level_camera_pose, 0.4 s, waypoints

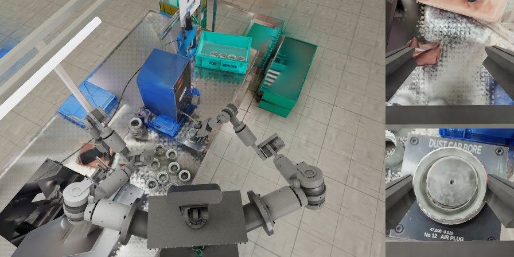R -24 1279 629, -46 87 16, 33 0 94, 69. L -509 1252 499, 1 100 -2, -5 2 100, 74. Camera 1390, -2 89 46, 100 2 0
R494820407454587516533500594069 L373813375501600498495502600074

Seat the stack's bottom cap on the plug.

R494821407454587517533500594063
